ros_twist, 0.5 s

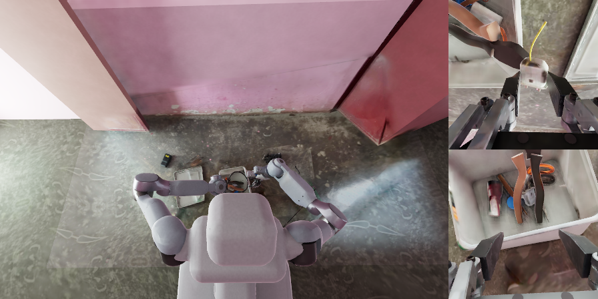R 390 -110 149, 2 41 -91, 100 -2 1, 67. L 391 93 148, 37 3 -93, -14 99 -2, 30. Camera -27 28 1550, 42 1 -91, -1 -100 -2

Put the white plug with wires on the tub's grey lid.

right_twist: {linear: {x: 0.012, y: 0.179, z: -0.055}, angular: {x: -0.23, y: 0.07, z: -0.02}}
right_gripper: {position: 0.068}
left_twist: {linear: {x: 0.025, y: 0.268, z: -0.001}, angular: {x: -0.42, y: -0.14, z: -0.01}}
left_gripper: {position: 0.000}
